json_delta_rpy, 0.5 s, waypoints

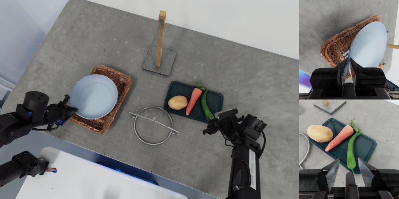R 421 -333 73, 53 40 -75, 59 -81 -2, 47. L 257 213 118, 49 -26 -84, 74 -40 55, 6. Camera 190 -126 805, 29 9 -95, 31 -95 0

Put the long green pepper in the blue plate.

{"right": {"position": {"x": 26.3, "y": 14.4, "z": -40.6}, "rotation": {"roll": -0.4, "pitch": -0.1, "yaw": 1.8}, "grip": 0.53}, "left": {"position": {"x": -50.4, "y": -59.8, "z": -2.6}, "rotation": {"roll": 0.2, "pitch": 0.1, "yaw": -3.6}, "grip": 0.00}}
